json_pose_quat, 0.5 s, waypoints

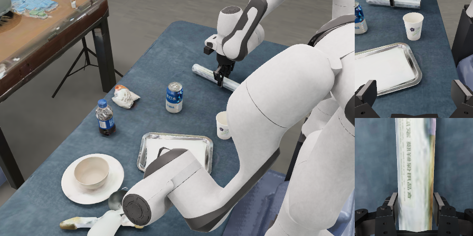R 430 -357 30, 0 -1 -100, -23 -97 1, 37. L 320 252 196, 2 -83 -56, -100 0 -3, 85. Camera 68 855 1035, 31 -64 -70, -90 -43 0
{"right": {"position": [0.430, -0.357, 0.030], "rotation": [0.006, 0.993, -0.114, 0.000], "gripper": 0.037}, "left": {"position": [0.320, 0.252, 0.196], "rotation": [0.323, 0.621, -0.629, 0.339], "gripper": 0.085}}

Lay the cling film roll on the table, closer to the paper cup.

{"right": {"position": [0.425, -0.359, 0.028], "rotation": [0.003, 0.993, -0.118, -0.002], "gripper": 0.000}, "left": {"rotation": [0.325, 0.619, -0.629, 0.339]}}
